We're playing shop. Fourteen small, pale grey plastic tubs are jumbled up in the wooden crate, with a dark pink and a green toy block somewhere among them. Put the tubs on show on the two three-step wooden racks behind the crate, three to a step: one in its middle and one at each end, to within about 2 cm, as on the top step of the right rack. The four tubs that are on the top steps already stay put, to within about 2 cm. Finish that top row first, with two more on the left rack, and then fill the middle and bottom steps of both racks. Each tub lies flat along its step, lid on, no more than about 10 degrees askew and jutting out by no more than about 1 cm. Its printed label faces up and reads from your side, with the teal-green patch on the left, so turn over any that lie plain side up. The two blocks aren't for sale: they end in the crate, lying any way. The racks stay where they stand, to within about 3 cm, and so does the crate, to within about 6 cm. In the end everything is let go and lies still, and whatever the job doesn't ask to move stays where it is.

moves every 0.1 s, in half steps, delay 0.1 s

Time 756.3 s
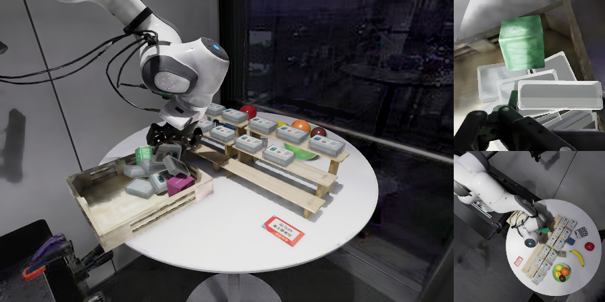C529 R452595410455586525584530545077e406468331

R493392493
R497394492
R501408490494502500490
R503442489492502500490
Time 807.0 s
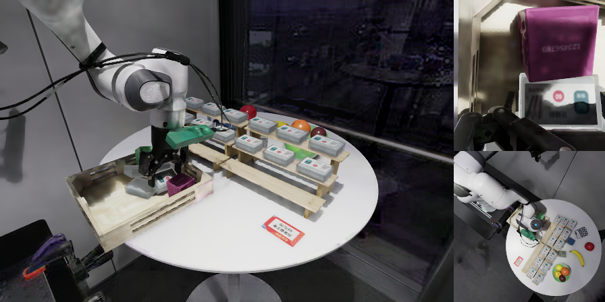C529 R453611392487599490436484425083e406467330

hold
R499498501500500500460
R499498501500500500460
R500498500500500500460
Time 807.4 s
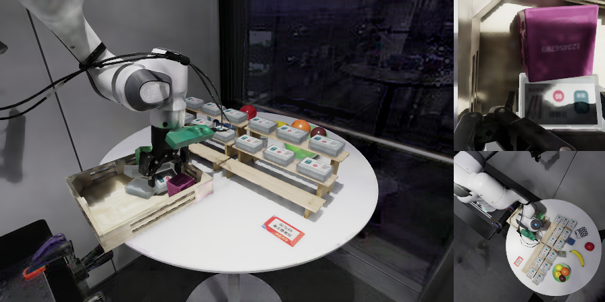C529 R453611392487599490436484425079e406467330

R500498500500500500460
R500498500500500500460
R500498500500500500460
hold
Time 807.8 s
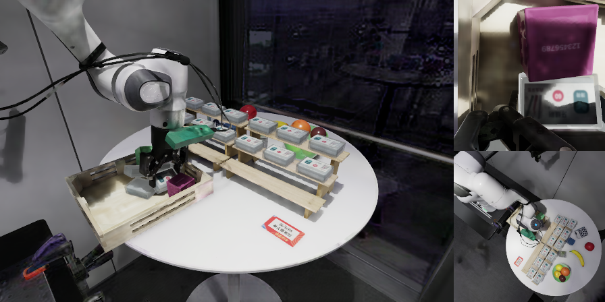C529 R453611392487599490436484425076e406467330

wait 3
R497476497
R493454493
R494406494
R493364493
R491346495
R490344496
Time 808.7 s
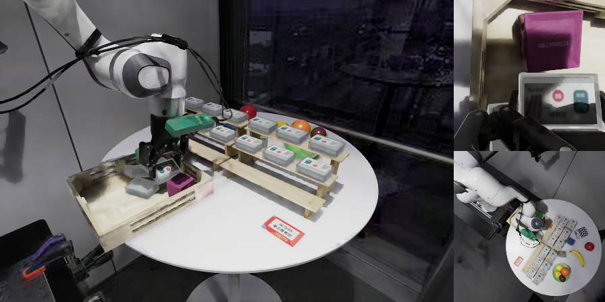C529 R455600393488599489436484425076e402464326

R487378496
R484412499
R483454500502502507490
R482482502503502508490
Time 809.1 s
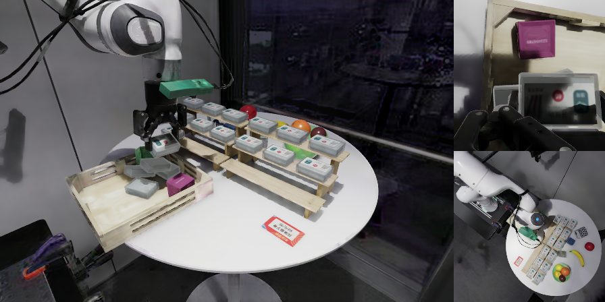C529 R456582392491599489436486424076e393460319

R482498502503502508490
R482500502503502508490
R482500502503502508490
R482500502503502508490
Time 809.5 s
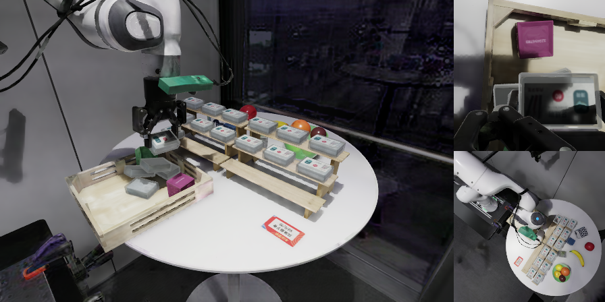C529 R456580392491599489436486425076e392459319

R484500502502502507490
R489500500502500507490
R494500500
hold
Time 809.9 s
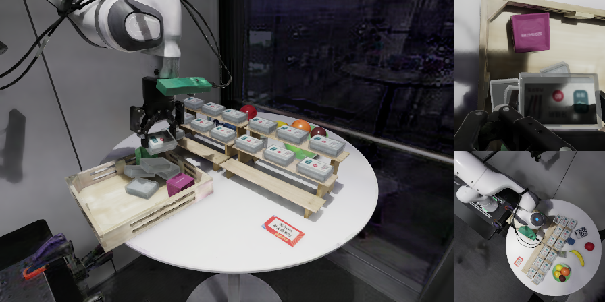C529 R453581393487599490435484426076e392459319

hold
R504498499
hold
hold
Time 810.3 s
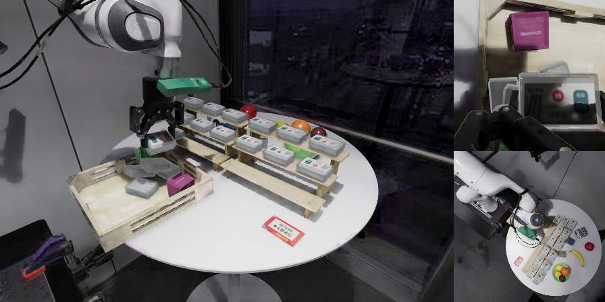C529 R453581392487599490436484425076e392459318

hold
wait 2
R513506490499506499490
R525514477497514500490
R547530454490536502490
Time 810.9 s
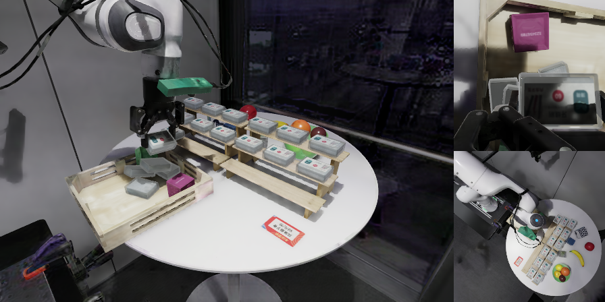C529 R454580392487599490435484426076e393459318

R565544435484556502490
R578558422477578503490
R586566419472594503490
R586566425465602502490
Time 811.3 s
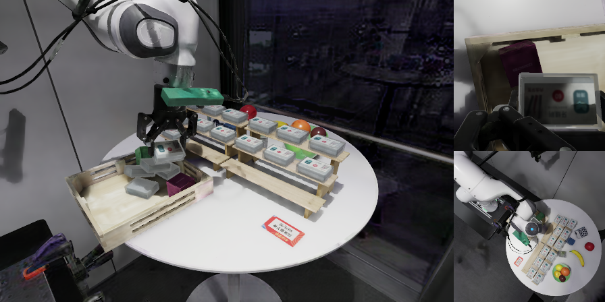C529 R463585381481597488415478452076e398461319

R586564430460604501490
R582560438458600501490
R580558441455596498490
R577554441453590497490
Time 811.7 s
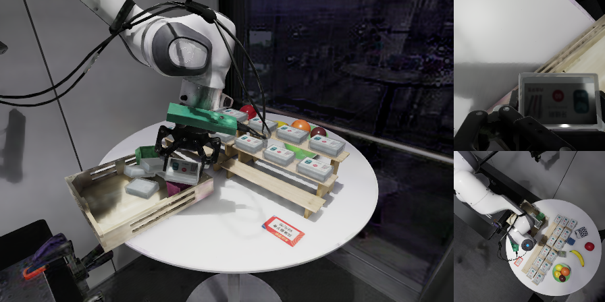C529 R471591371472595485404471498076e406464322

R574552441453586494490
R571550441453578494490
R570548442455574492490
R567546442455566492490
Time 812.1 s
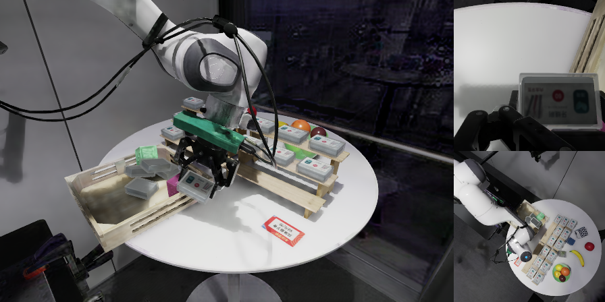C529 R479597363464591482414475544076e416470325

R565544444456560491490
R563544446457552492490
R561544448460548492490
R558544451463542492490
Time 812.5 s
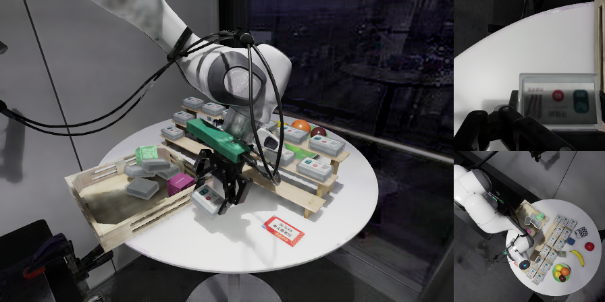C529 R486601356458588479432485572076e422475328

R556544451466536492490
R549548458470528493490
R540550464473524493490
R531552474480516495490
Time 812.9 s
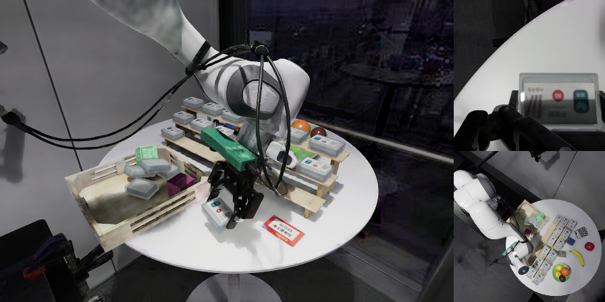C529 R492606351455586477446495584076e428481330

R522554480483510495490
R520548485487504496490
R517542488489504495490
R520532491490502493490
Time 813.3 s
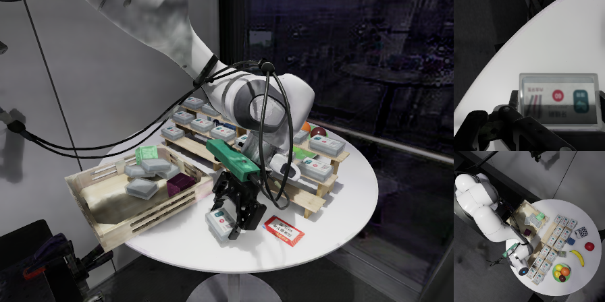C529 R493611349454585475449498586076e431484332

R520524491491502492490
R520520491491502492490
R518518493491502492490
R518518493491502492490
R517518491491502492490
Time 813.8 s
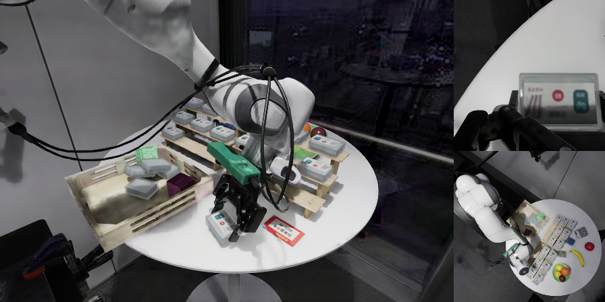C529 R493612349454585475450498586076e432486332

R515518490493502493490
R513514490493500496490
R508508491493498496490
R504502496494498497490
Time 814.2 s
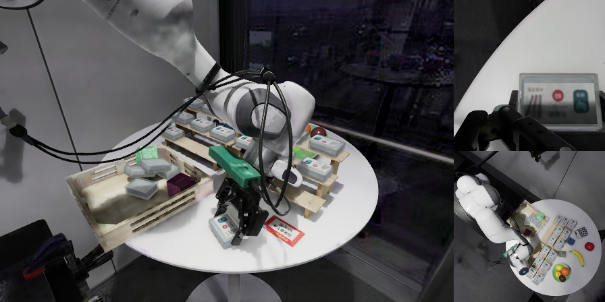C529 R495615348455585474451501587076e433487333

hold
hold
hold
hold
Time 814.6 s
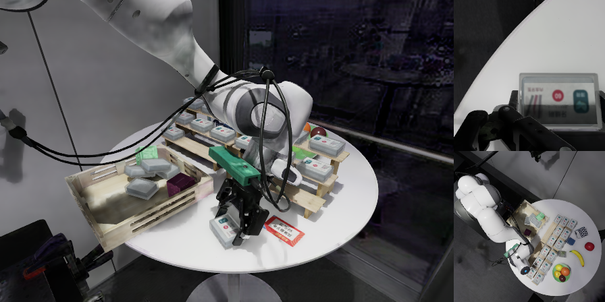C529 R495615348456585472450503587076e432487334

hold
hold
hold
hold
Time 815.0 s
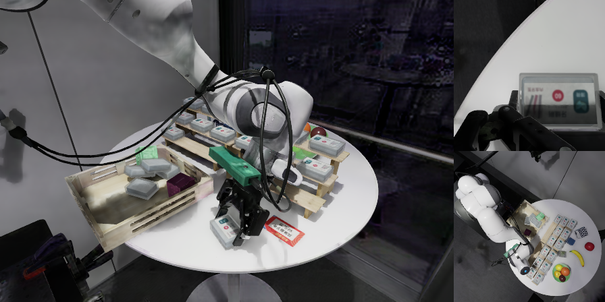C529 R496615348456585471451504587076e432487334

hold
R499498501501500501514
R499498501501500501507
R499498501501500501507
hold
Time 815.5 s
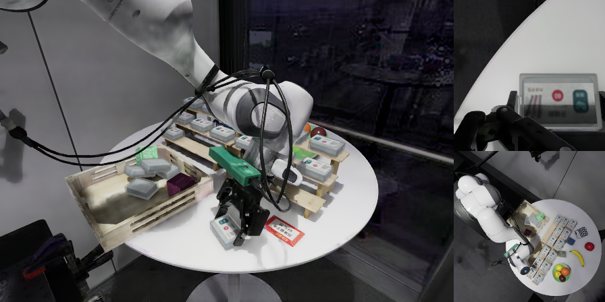C529 R496615348456585471451504587081e432487334

hold
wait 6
R501500504507498493500
R506502506512498484500
R504502504522498468500
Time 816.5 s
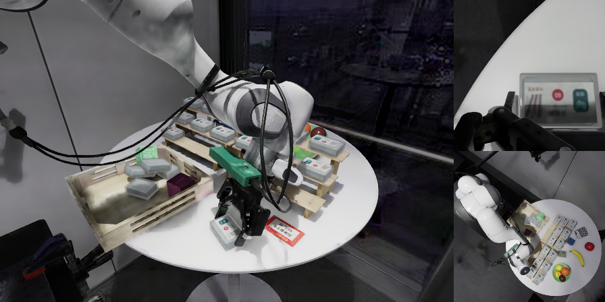C529 R497615349458587473450503587083e432486333

R492500500529500458500
R474492495534500450500
R462488494539502446500
R455486492539502448500
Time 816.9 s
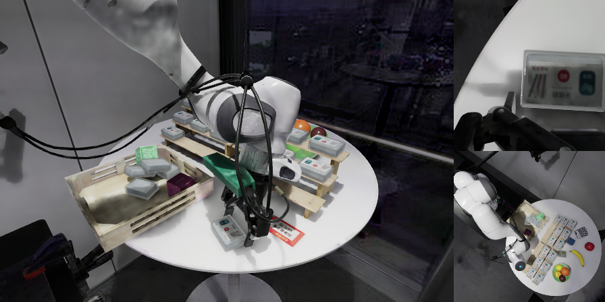C529 R502617350477596482449504586083e427480330

R452484492536502454500
R456484491532502461500
R463486492526502467500
R470488491519502474500
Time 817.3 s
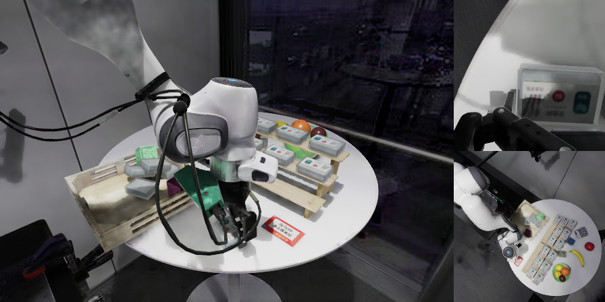C529 R499617350502600500450501586083e419471324

R474488492517502480500
R479488493511502488500
R481486493507502493500
R484486490504502496500
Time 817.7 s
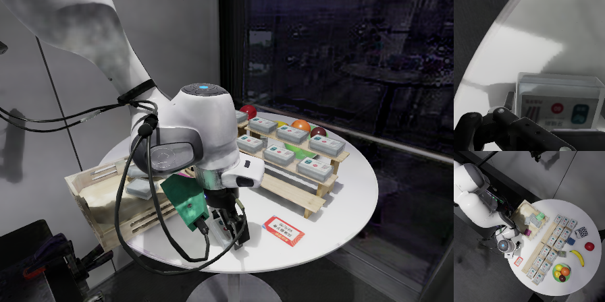C529 R497618350509599505449500586083e417469322

R486484492504502496500
R484486493504502496500
R484488493
R486490495
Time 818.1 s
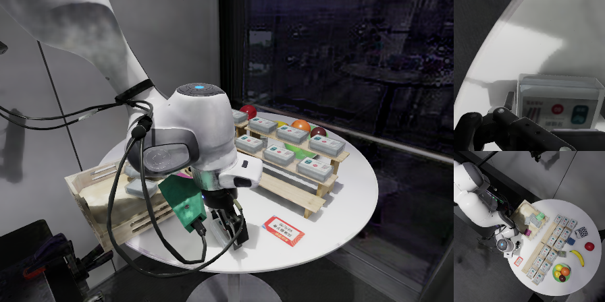C529 R496617349511599506450500587083e416468321

R491494497
hold
hold
R506504503
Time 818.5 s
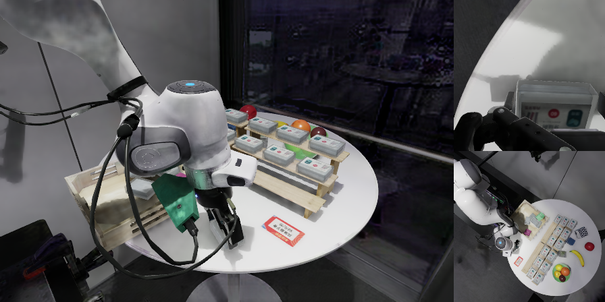C529 R495615349511599507450500587083e414467320

R506504503
R506504503
R506504503
R506504503
R506504503
R506504503
R507504501
R507504501500500500460
R504506501500500500460
R503506500499500501460
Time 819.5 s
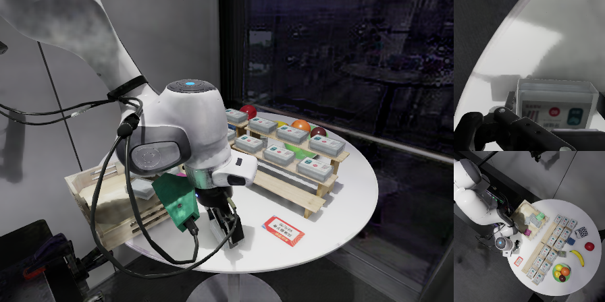C529 R495615349512599507450500587079e414467320

R501508499499502501460
R501506499499502501460
R501506499499502501460
R501506499
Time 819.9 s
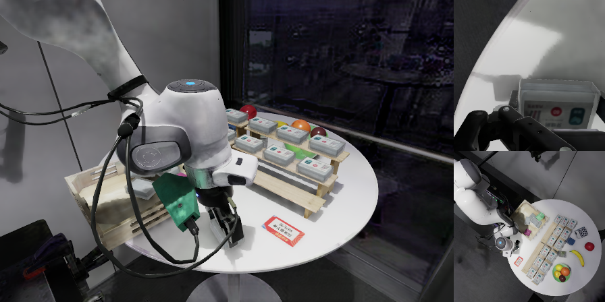C529 R495615349512599507450500587076e414467320

R501506499
R501506499
R501506499
R497488500
R493470499
R485436519499498501490
R477402539
R456378580500492500490
R437366612500488500490
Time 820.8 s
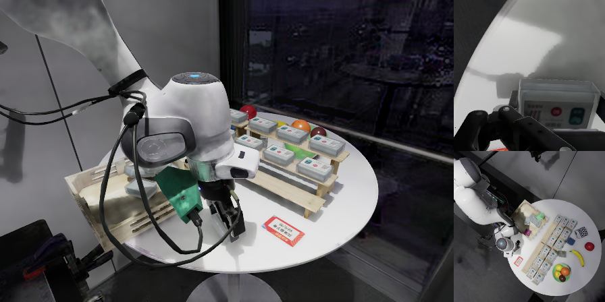C529 R496611352511599507449500586076e412466320

R419382633500484500490
R409406640499482499490
R412436637499482499490
R418456632497482497490
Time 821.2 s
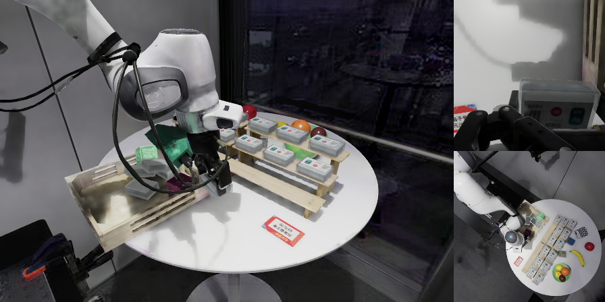C529 R487597374510599509442498582076e402462319

R426468623496482499490
R433472616496482499490
R443478611496484499490
R448486608496484499490
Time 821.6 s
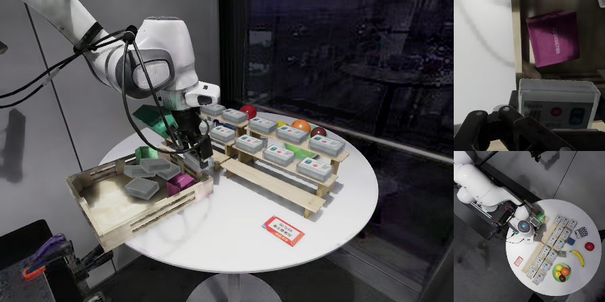C529 R475593395508599511434497575076e399462323

R454492606494486497490
R457494603494488497490
R459494597496490496490
R462492591496490496490
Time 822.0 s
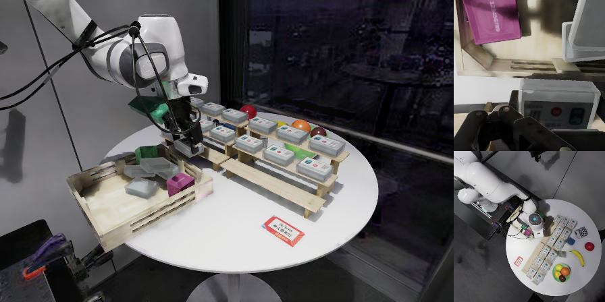C529 R467593412507599512429497570076e399464328

R466492584496492496490
R470490580494494497490
R482496574496496496490
R491502569496496496490
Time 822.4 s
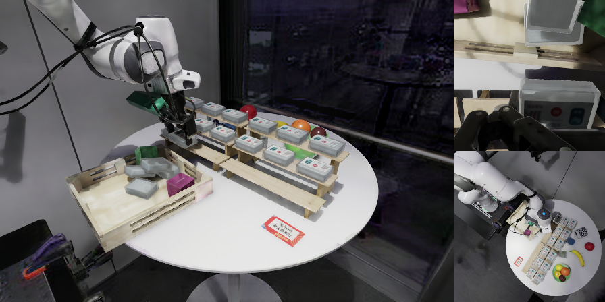C529 R461594425506599512425497567076e401467334

R505514558494496494490
R516522549494498494490
R523526539494500494490
R526524533496500496490
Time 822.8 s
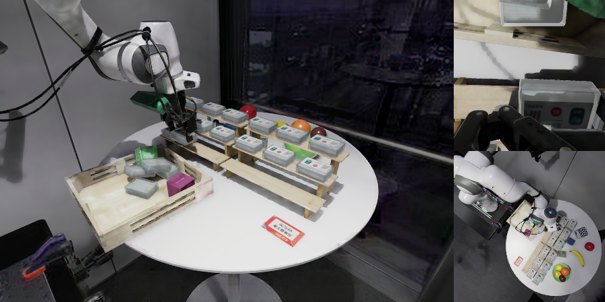C529 R460597435506599512424497565076e403471340

R526518528496502496490
R524512521496500496490
R520506514497500494490
R517502505497500494490
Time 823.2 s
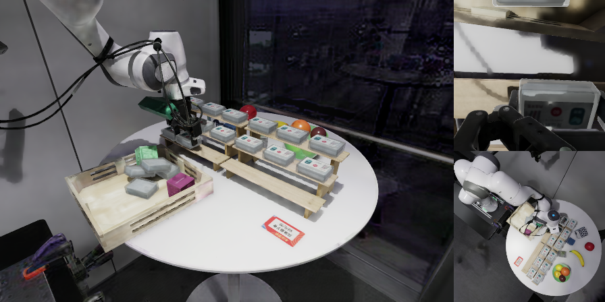C529 R463603439506599512424497565076e407476345

R513494501497500494490
R511488497497500494490
R510486496497500494490
R508486494497500494490
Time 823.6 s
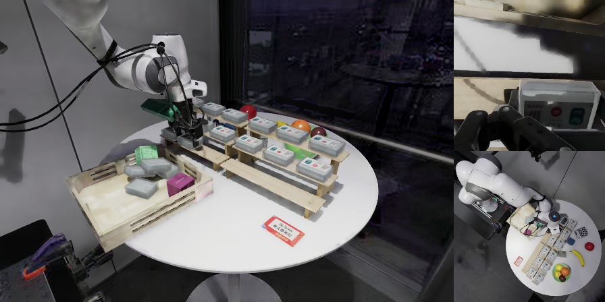C529 R464604440505599511424497565076e408478347

R508486494497500494490
R508486494497500494490
R508486494497502494490
R506488494
R500490494
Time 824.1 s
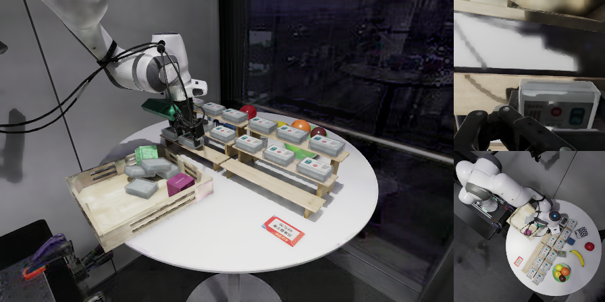C529 R465604440507599511424499565076e408478347

R497492494
R494492494
R496492496
R494492497
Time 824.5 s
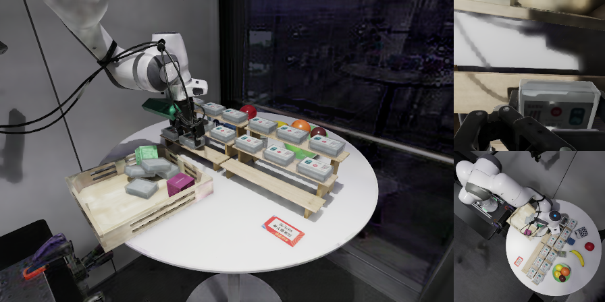C529 R466603440508599510424499565076e408477347

R496494496
R496496496
R499500496
R499502496
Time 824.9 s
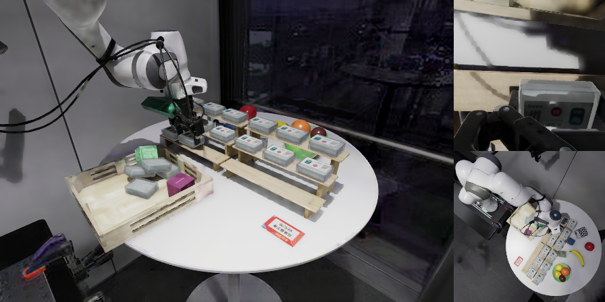C529 R465602440508599510424500565076e407477346

R497502494
R496502496
R497502497
hold
hold
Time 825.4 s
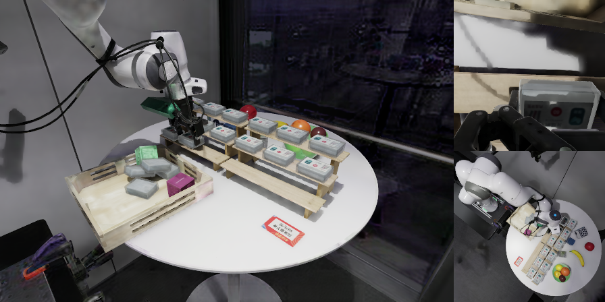C529 R465603439508599510424500566076e407477346

hold
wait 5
R500502503500498500514
R500502503500498500507
R500502503500498500507
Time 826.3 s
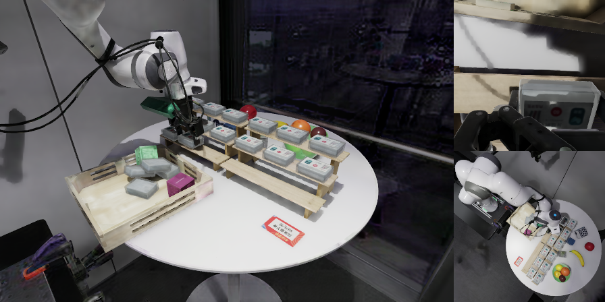C529 R465602439508599510424500566079e407477346

hold
hold
hold
hold
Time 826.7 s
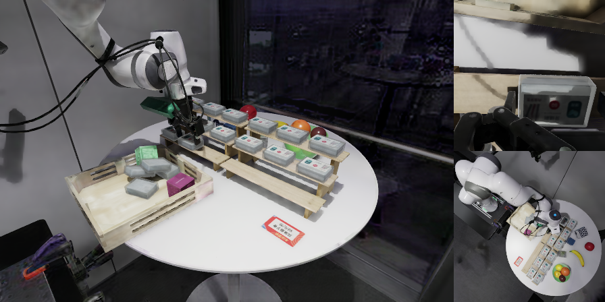C529 R465602439508599510424500565083e407477346

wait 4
R499484496
R494468492
R493448490497494500500
R491432489494488500500
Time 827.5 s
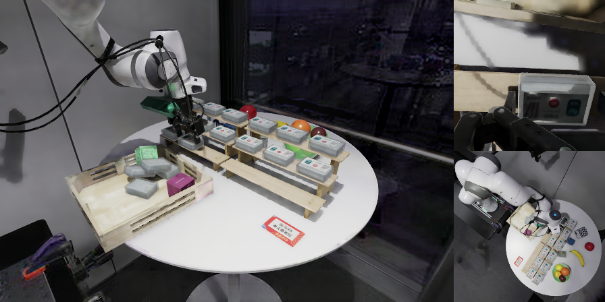C529 R465600440509599510423500564083e406476345

R480428475482466502500
R471430464472444501500
R462442455462422505500
R458452451456408508500
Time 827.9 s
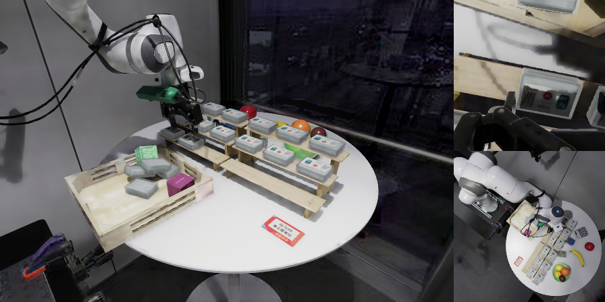C529 R461591436508600501410507543083e404473342

R457460450452400515500
R458466451451396519500
R460466453451396525500
R461468454451398531500
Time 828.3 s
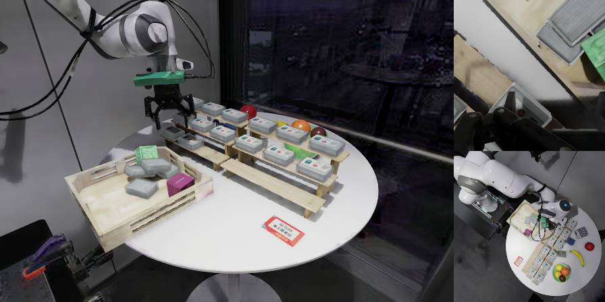C529 R453586427506598480401504489083e402471342

R461470457455406535500
R461474460458412538500
R467486465465430536500
R473494468472444532500
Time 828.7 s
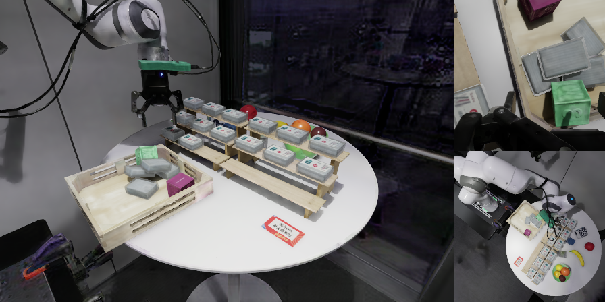C529 R447581420505593463415485450083e401472342

R485510475481466523500
R495522482488480516500
R503522489493492510500
R503518494496496507500
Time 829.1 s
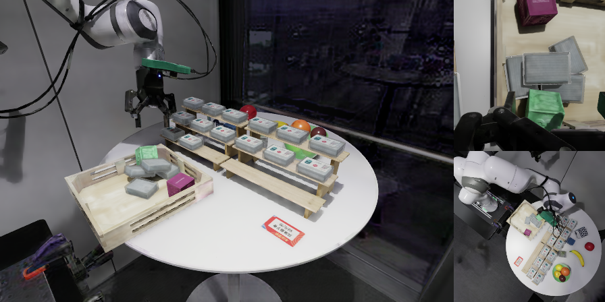C529 R444581416504589455428472436083e401472343

R501512496496498504500
R500508500
R500506500
R499506499
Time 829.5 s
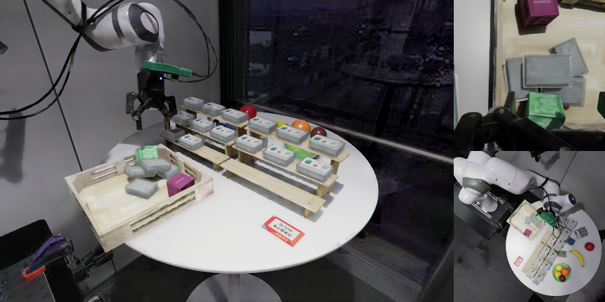C529 R444582416504589455429471436083e402473344

R500506500
R501504499
hold
R501498504
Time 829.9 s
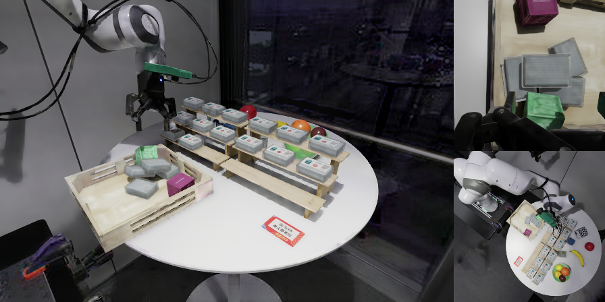C529 R444583415503589454429470436083e403473344

R500496506
R500496506
R501498504
hold
